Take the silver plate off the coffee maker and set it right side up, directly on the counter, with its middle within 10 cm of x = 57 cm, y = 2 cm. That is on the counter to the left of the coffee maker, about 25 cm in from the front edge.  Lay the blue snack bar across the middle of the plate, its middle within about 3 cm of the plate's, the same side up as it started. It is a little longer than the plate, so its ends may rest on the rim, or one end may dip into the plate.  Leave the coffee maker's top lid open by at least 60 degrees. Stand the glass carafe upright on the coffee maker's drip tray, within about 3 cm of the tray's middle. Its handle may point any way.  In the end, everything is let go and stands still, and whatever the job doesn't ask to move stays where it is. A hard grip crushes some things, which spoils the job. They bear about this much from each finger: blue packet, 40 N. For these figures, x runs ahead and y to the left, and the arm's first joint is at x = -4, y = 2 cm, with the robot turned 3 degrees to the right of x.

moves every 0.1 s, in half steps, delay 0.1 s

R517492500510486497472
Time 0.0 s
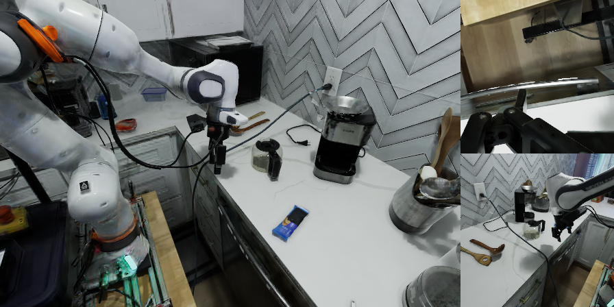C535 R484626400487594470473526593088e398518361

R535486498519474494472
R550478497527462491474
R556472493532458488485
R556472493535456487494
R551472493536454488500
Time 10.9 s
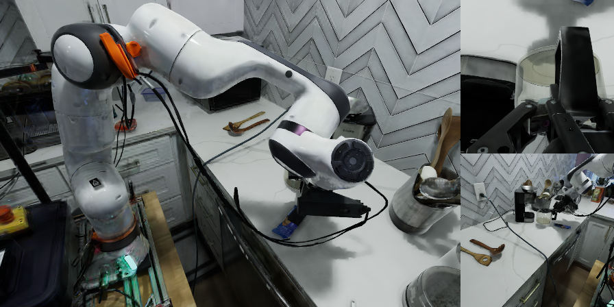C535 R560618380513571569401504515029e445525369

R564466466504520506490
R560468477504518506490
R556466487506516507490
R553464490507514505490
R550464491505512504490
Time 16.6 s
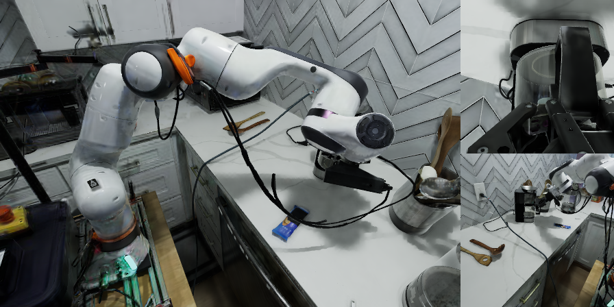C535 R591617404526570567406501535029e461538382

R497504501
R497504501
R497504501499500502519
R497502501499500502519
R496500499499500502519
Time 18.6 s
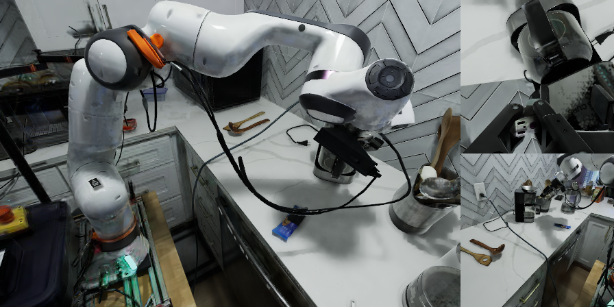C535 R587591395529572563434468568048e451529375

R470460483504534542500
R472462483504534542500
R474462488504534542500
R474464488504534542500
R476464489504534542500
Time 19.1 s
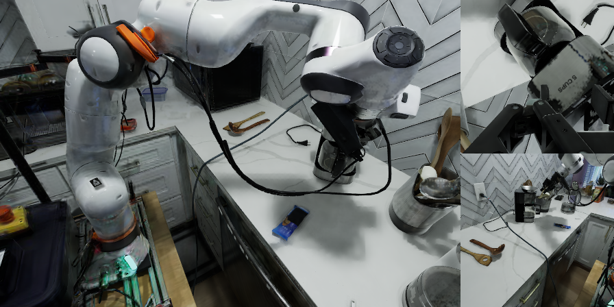C535 R585582395528574561460451578048e449528374

R477464492504534542500
R479466492504534542500
R481468495501534543500
R484470496501534543500
R488472498499536542500
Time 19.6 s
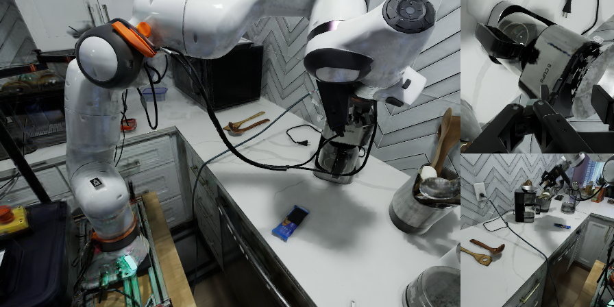C535 R584571399525575561494439579048e449528374

R492476497499536542500
R494480498499536544500
R495494492494524534500
R496506482492514523500
R496518475491506514500
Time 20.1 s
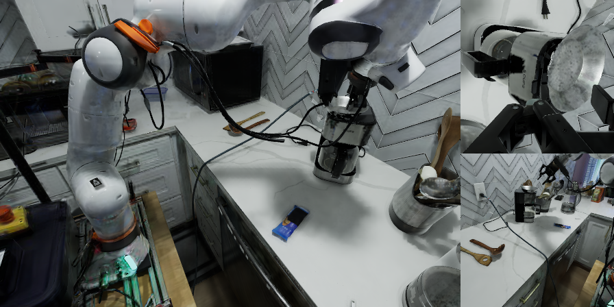C535 R583564403522577560520436574048e451529375

R494522470491502512500
R492522469492500510500
R491520471492498510500
R494516476493498508500
R497510486494498504500
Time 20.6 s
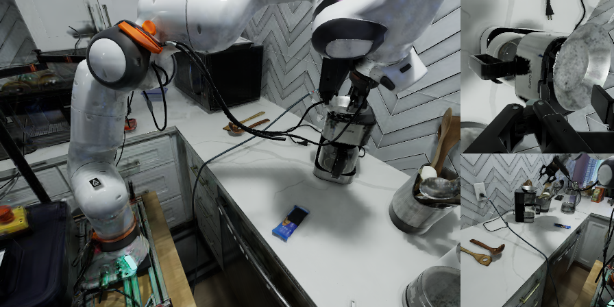C535 R583566400519579558524439575048e453530375

R498506495
hold
hold
R497498503
R497498503
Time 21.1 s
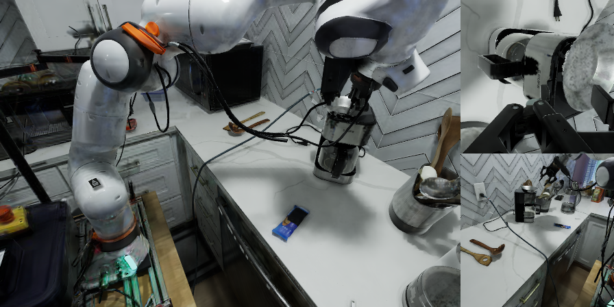C535 R583567399518580557524441577048e454531376

R497498501
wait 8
R501516513500500500482
R506532524500502500482
R510546531500502500485
R516550532501502498495
R517548528
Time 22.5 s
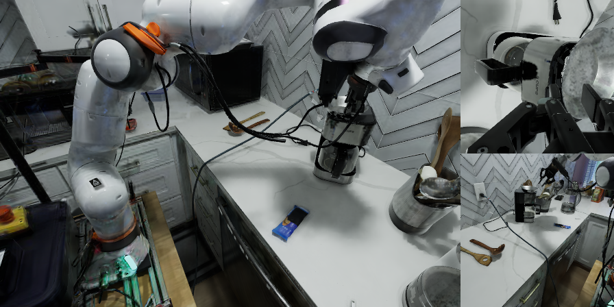C535 R582570402517580557524441577029e453531377

R517536517
R519530513
R519526511
R519524511
R520526514
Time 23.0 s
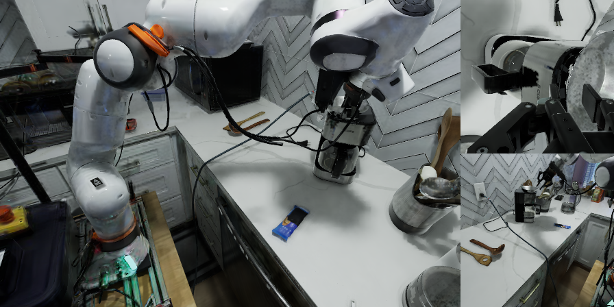C535 R583575405517581557525441577030e453531378

R520528514
R520528514
R519524511
R518518509
R517514506
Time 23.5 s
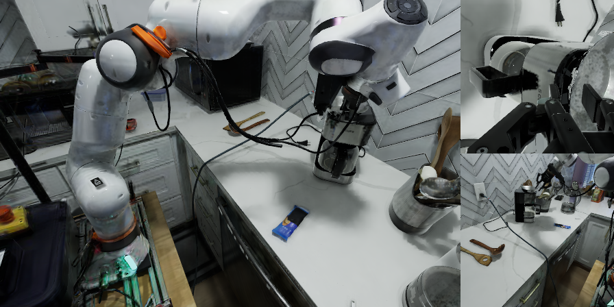C535 R583577407517581556525441577030e453532379

R518510504
R518510503
R514510503
R512508502
R506504500
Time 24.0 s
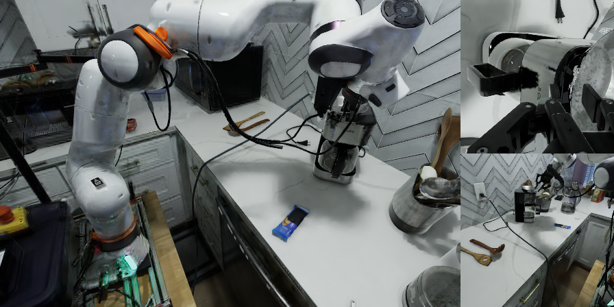C535 R585579408518581556525441577030e454532379

R505500498
R501498496
R501496498
hold
R499496502
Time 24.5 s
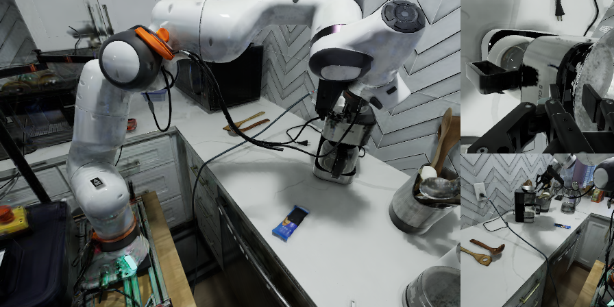C535 R586579408519580557524440576030e454532379

R499496502
R499496502
R499496502
hold
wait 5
R498500499499500502470
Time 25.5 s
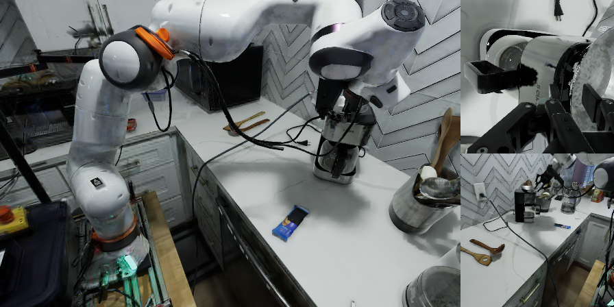C535 R586579408519580557523440576030e454532379

R498500499499500502470
R498500499499500502472
R498502499499500502483
R498502499499500502492
R496506499499500504495
